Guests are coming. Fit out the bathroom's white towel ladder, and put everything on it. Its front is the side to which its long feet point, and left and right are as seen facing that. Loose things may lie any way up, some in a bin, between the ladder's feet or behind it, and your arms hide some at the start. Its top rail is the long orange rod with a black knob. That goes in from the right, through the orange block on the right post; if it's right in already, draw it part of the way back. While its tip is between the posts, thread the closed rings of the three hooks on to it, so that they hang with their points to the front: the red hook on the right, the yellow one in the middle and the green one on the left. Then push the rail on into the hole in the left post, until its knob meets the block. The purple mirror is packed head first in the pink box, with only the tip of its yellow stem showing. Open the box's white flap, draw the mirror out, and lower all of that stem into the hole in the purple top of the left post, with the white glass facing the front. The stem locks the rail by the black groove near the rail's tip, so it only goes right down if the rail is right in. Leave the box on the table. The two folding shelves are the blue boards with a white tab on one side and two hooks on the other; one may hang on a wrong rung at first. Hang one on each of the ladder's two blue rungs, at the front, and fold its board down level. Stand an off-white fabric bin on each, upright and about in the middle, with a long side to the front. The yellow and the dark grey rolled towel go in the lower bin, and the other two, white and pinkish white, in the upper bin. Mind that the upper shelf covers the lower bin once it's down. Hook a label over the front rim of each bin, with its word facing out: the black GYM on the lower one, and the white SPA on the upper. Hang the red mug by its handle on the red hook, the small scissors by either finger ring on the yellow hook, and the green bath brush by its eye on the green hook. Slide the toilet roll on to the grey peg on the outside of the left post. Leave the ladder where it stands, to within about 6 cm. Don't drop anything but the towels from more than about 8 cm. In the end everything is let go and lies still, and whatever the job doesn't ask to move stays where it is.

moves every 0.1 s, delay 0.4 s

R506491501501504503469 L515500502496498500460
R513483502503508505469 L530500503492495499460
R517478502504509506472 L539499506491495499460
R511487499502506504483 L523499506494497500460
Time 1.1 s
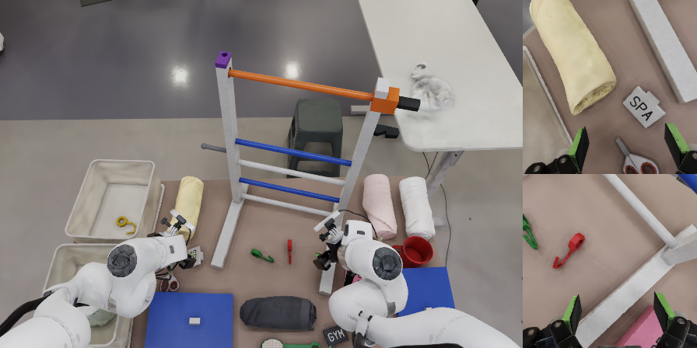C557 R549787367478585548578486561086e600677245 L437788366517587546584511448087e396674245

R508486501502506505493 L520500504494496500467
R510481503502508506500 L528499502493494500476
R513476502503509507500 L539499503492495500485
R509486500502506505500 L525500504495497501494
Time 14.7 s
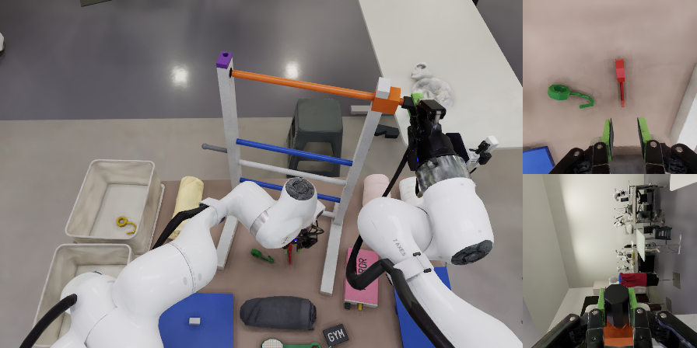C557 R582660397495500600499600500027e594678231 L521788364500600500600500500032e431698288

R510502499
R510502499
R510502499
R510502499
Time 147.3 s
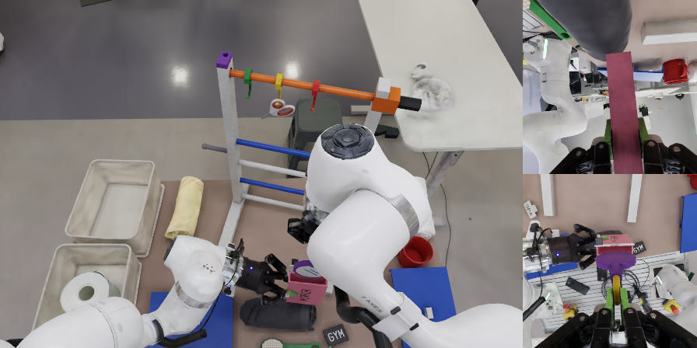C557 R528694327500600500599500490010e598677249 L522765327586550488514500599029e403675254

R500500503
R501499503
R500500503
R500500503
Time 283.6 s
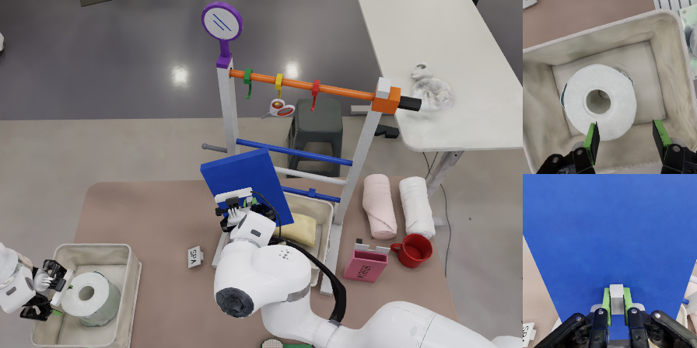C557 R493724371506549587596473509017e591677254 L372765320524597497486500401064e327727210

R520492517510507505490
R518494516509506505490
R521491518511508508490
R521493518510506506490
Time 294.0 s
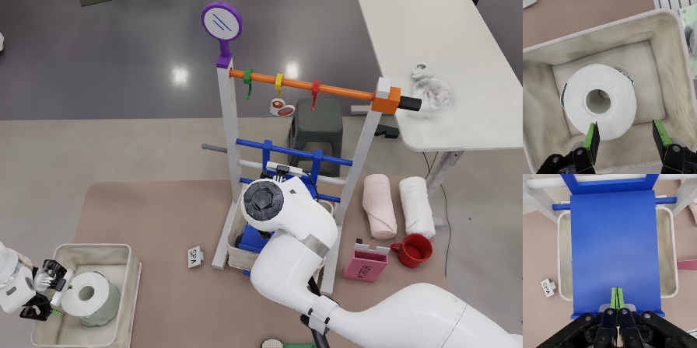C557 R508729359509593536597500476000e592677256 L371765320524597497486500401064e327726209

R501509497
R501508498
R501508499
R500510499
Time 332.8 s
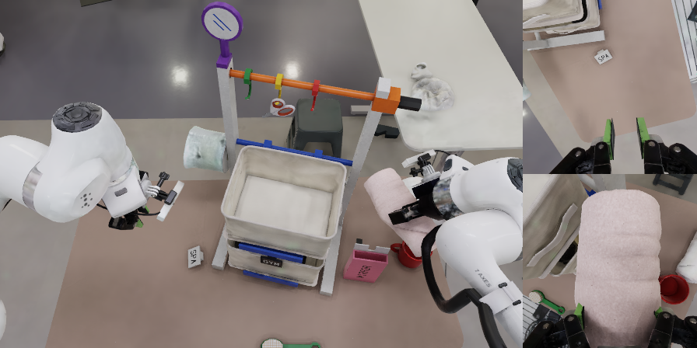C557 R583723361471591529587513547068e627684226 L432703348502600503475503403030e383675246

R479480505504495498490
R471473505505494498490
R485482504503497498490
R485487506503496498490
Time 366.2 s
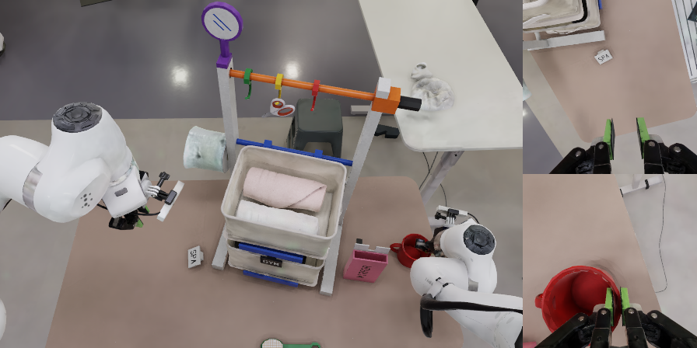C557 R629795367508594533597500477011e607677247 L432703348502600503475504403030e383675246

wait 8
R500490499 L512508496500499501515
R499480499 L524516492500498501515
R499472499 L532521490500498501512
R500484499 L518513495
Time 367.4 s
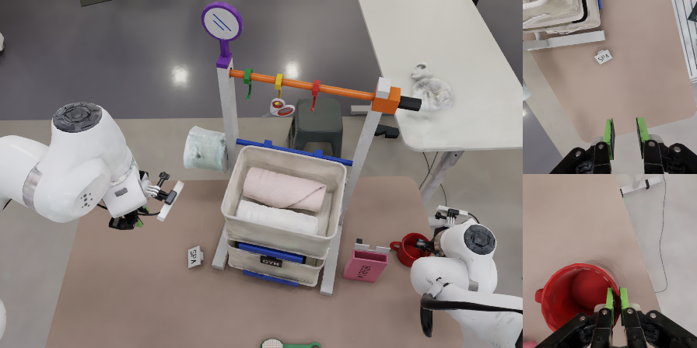C557 R629795367508594533597500477010e607677246 L432703348502600503475504403030e383675246

R498485501501501501490 L515511495500499500500
R494480502502501503490 L521515492500498500500
R491470502502502504490 L530522488500498501500
R494482500 L518514494
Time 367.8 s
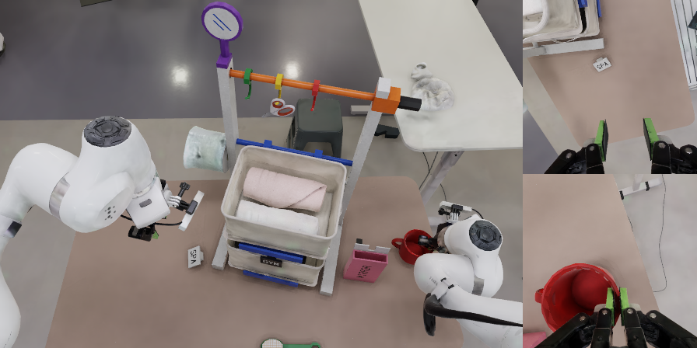C557 R628788366507594533597501477010e607677241 L441709345500600503476503403045e384675245

R491483502501503504490 L515512495500498500500
R484477504503504508490 L520515492
R479466504504504510490 L529522488500498501500
R488479501502503506490 L518515493
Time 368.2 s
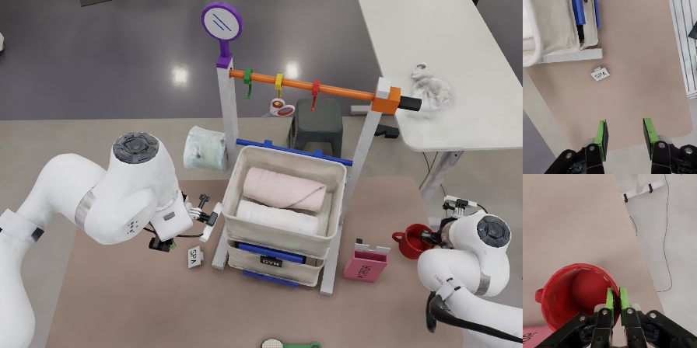C557 R626779367504594535597505475010e607678235 L450715341499600502478502402045e384675245

R489483502502503506490 L515513494500498500500
R484477504503504508490 L519515491
R479466503504504510490 L528523488500498500500
R488479500502503507490 L518515493
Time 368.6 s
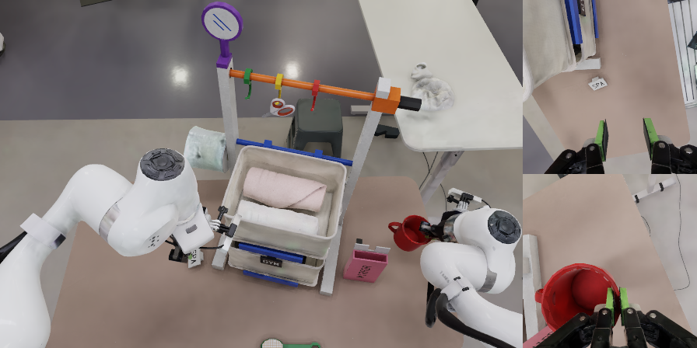C557 R620769368497592538594516470010e608679230 L458721338498600502481502402045e386675245

R488481501502503507490 L516513494
R484476502502503509490 L519516491500498500500
R479466501503503511490 L527524487
R488479499502502507490 L518516494
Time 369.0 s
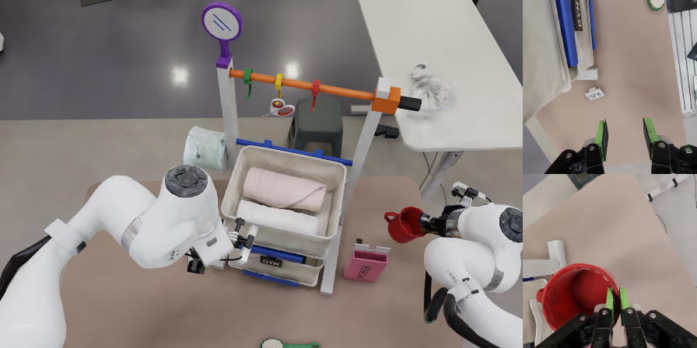C557 R614760369490590542590526466010e609680226 L466727334498600502483501401045e387675246

R489482500502502507490 L515513495500498500500
R484477501502502510490 L518516491
R479466500503502512491 L527525487500498500500
R488480499501502508491 L518517493
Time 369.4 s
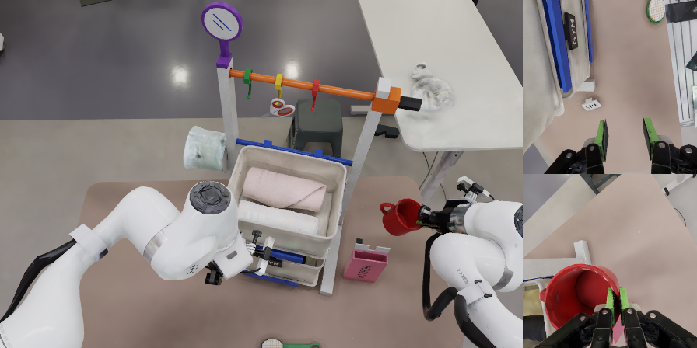C557 R607749369480587546584539463009e611682221 L475735330497600502485501401045e391674247

R488482500501502507491 L514514495
R484476500502502510491 L518516491499498500500
R479466499503501512491 L526525487
R488480498501501507491 L518517494
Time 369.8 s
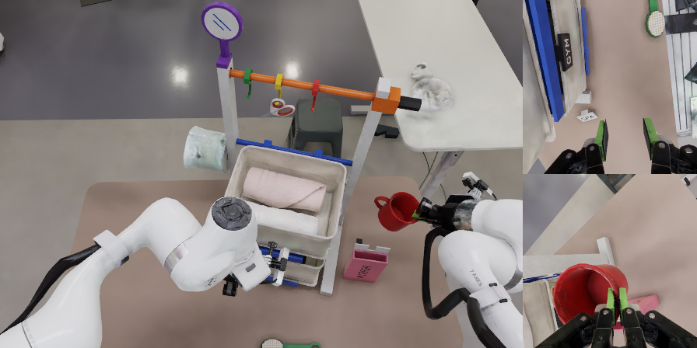C557 R602740369471582549578550462008e613683218 L482742326496600501487501401045e394674248

R487483500500501507491 L514514494500498499500
R482477501500502510491 L516517490
R477467500501502512491 L524526486500498500500
R488480499500501507491 L517518493
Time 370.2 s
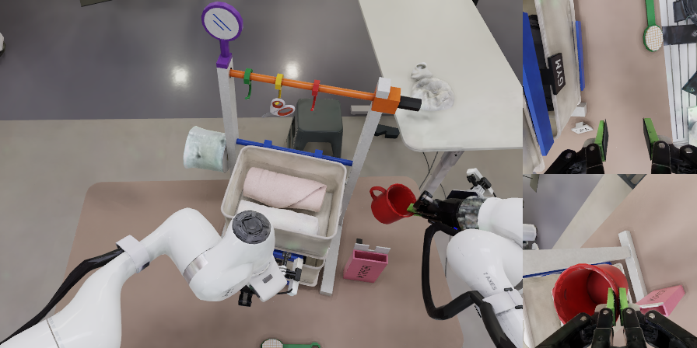C557 R594729368461576552569562461008e615685215 L491750323496600500489500401045e398675250

R486483499499501506491 L515514494
R480478501499502509491 L516516490500498499500
R474469501500502511491 L524526485
R485482500500501507491 L516518491
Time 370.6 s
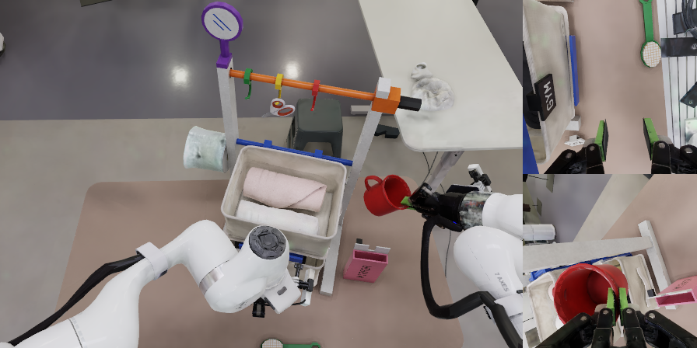C557 R587720368453570553559570460008e617685214 L498758318496600500491500400045e402675252

R485485501500501507491 L514514493500499499500
R477481502499502510491 L516516489500498499500
R470475503499502512491 L522526484500498499500
R482485503499501507491 L515519490
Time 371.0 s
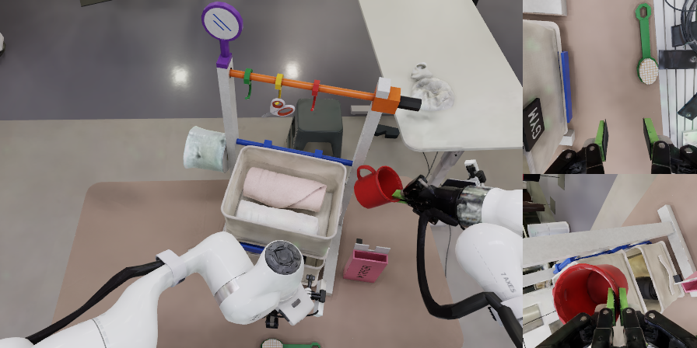C557 R579711367446565553549576458008e618685215 L505766314496600500493500400045e407676253

R483488505499501507491 L513515493500498499500
R475484507499501510491 L515517489
R467480508500501512491 L522526483500498499500
R480488507499501507491 L515518489
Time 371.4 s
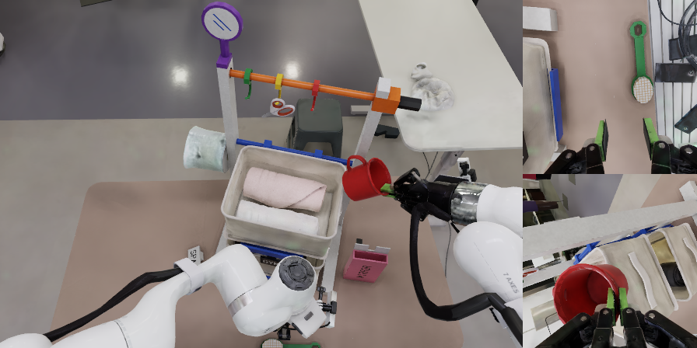C557 R570703367438558553538581456008e619685215 L512773309497600500495500400045e412677255

R481490507499501507491 L512514491
R475486507498501510491 L514517488500498499500
R466484510499500512491 L521527483
R480491509499501507491 L515519490
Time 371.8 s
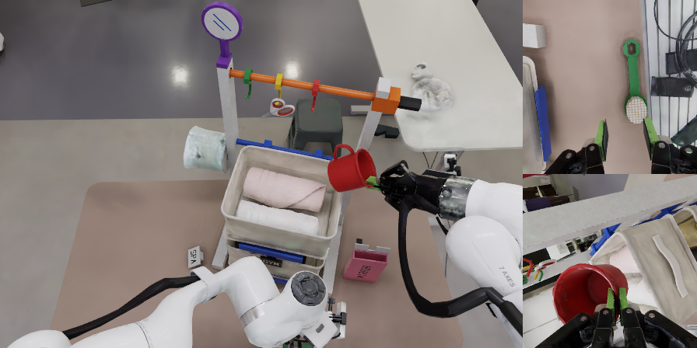C557 R560697369432550553527585454008e620684219 L519781304498600500498500400045e417678256

R481490509499501508491 L505504499
R475487509498500511491 L499496502
R467486512498500511491 L498499500
R479492511499501507491
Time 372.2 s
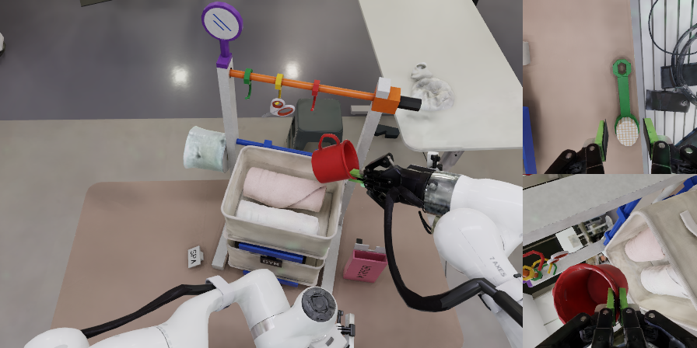C557 R549693371426542552515586452008e620683223 L525789299499600500499500400045e422680257

R486492508499501506491
R486492506499500506491
R484493508499500506491
R487495509500501505491
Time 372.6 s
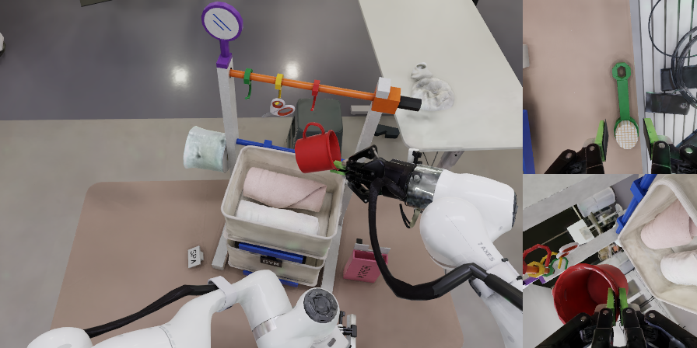C557 R540689374421534551505586449008e619681228 L526789299499600500500500400045e423680257

R492495506500501504491
R494496505
R494497505500500502492
R493497505500500503491
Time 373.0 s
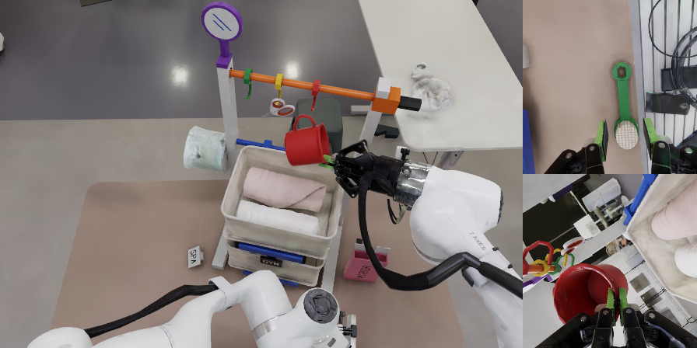C557 R533686376418528550496585447008e618680232 L526789299499600500500500400045e423680257

R493497504500500503492
R494496505500501503491
R497497504
R499499503
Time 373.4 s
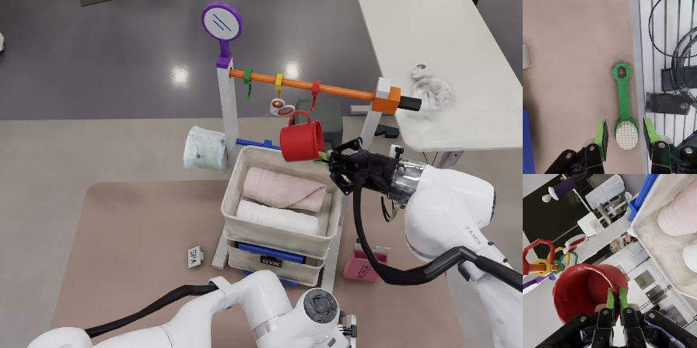C557 R530685378417525550493584446008e617679234 L526789299499600500500500400045e423680257

hold
hold
hold
hold
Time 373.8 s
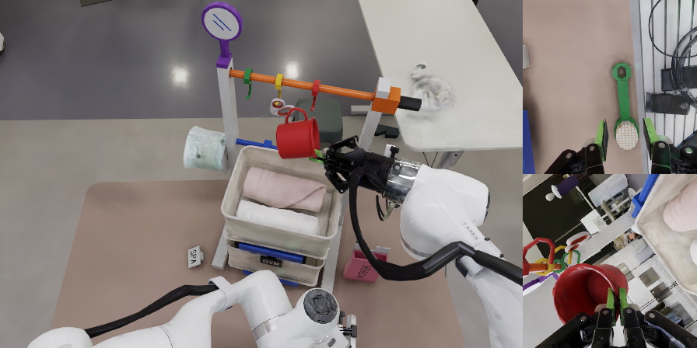C557 R528684378417523551490584446008e617679236 L526789299499600500500500400045e423680257

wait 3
R506500503500506502492
R512500506500513504492
R507501501500510503492
R503503500500505502491
R506503506500504502492
R507505507501505501492
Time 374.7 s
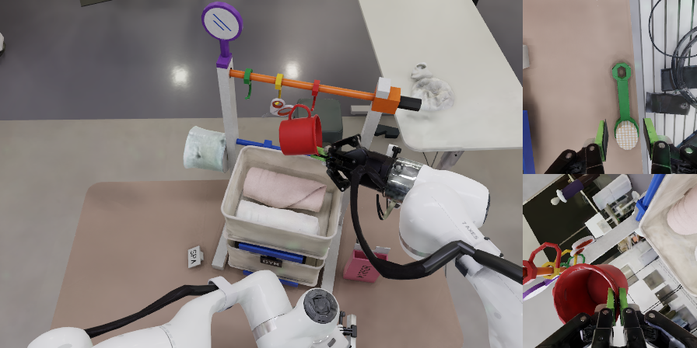C557 R530683381420521556485584447008e617679236 L526789299499600500500500400045e423680257

R502503502
R501502502
R501503504
R502505505
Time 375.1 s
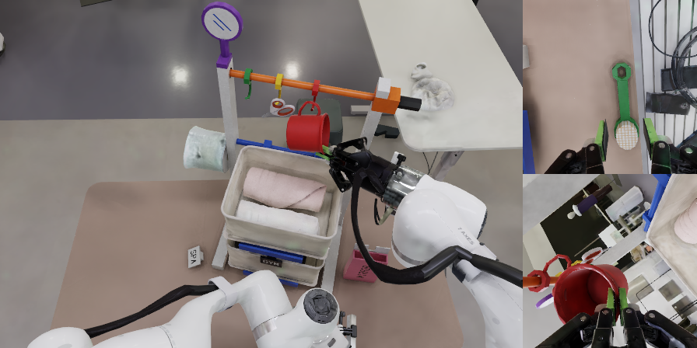C557 R532685382425518564477583449008e617679235 L526789299499600500500500400045e423680257

R501505505
R501502502
hold
hold
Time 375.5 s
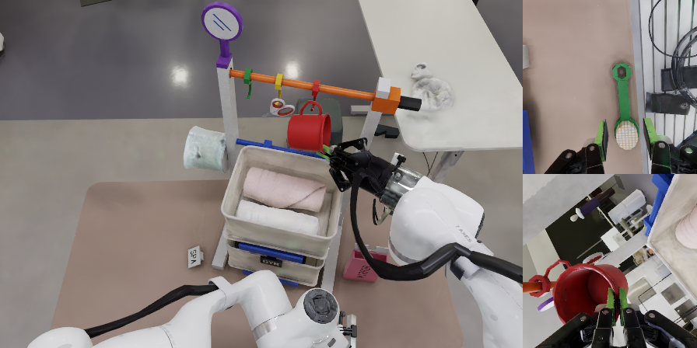C557 R533686384426518565476583450008e617679235 L526789299499600500500500400045e423680257

hold
hold
hold
hold
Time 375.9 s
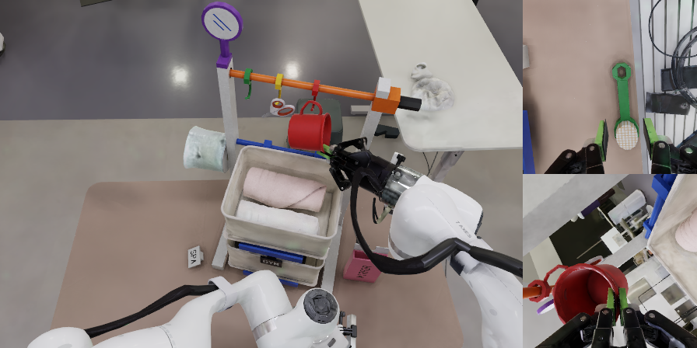C557 R533687385426518565476583450008e617679237 L526789299499600500500500400045e423680257

R501503503
R502506506
R502508508
R500507508
R501506508502501500492
R502507508504501499492
R503506509506500498492
R502505509507500497492
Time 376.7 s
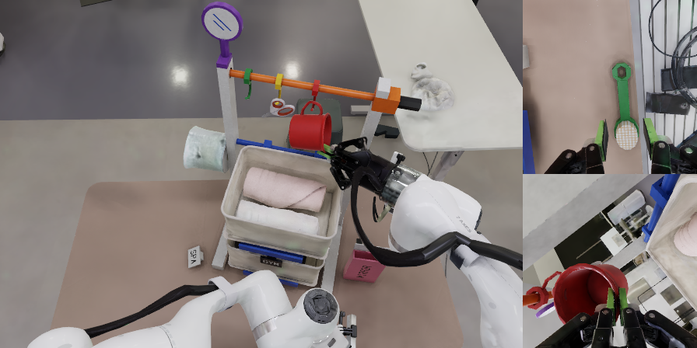C557 R534689387426518565477583450008e616679238 L526789299499600500500500400045e423680257

R502505509507500497492
R502506509506500497492
R503506509507500497492
R503505509508500497492
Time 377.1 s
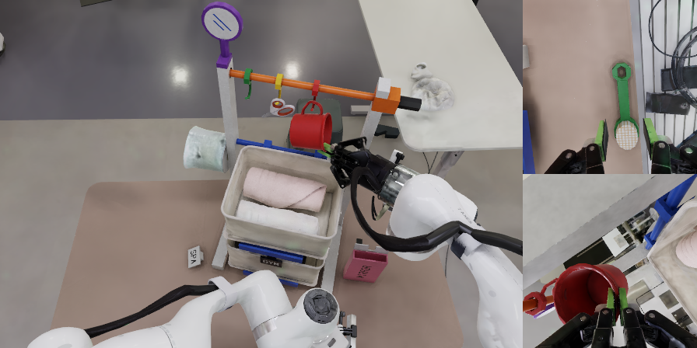C557 R535692390427516566479587456008e616678240 L526789299499600500500500400045e423680257

R501503505504500499492
R501502505505500498492
R501501506507500496492
R502503507507501497492
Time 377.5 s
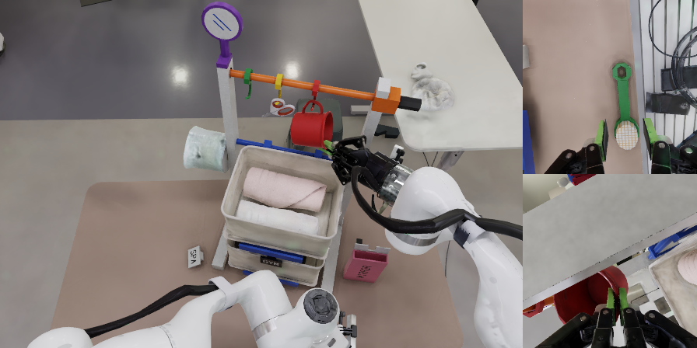C557 R536694393427513567483592464008e615678243 L526789299499600500500500400045e423680257

R502503507507500497492
R502502506507500497492
R503502507507500497492
R501501504504500499492
